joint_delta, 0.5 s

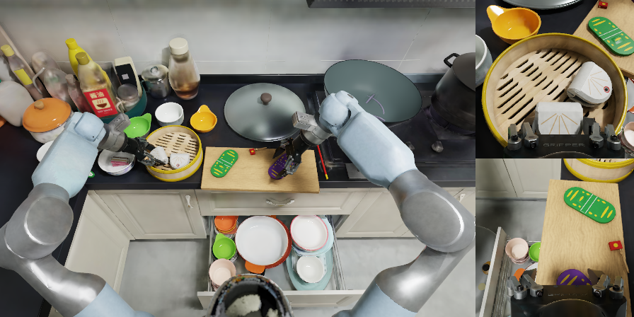R joints -98 -63 63 72 80 -10 -75, 534 -110 88, -2 47 -88, 100 5 0, 80. L joints 97 56 -40 -65 -95 10 65, 611 300 38, 26 -49 -83, -88 -47 0, 66. Camera 2 18 891, 58 0 -82, 0 -100 0

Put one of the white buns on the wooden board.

L473518499541499530560459
